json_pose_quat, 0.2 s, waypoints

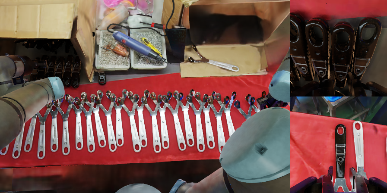R 413 -452 61, -31 -7 -95, -23 97 0, 34. L 623 458 36, 54 -9 -84, -2 99 -12, 27. Camera 147 8 892, 36 1 -93, 2 -100 0
{"right": {"position": [0.413, -0.452, 0.061], "rotation": [0.158, 0.112, -0.981, 0.017], "gripper": 0.034}, "left": {"position": [0.623, 0.458, 0.036], "rotation": [0.281, -0.025, 0.958, -0.055], "gripper": 0.027}}

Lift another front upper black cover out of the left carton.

{"right": {"position": [0.414, -0.452, 0.064], "rotation": [0.157, 0.112, -0.981, 0.016]}, "left": {"gripper": 0.000}}
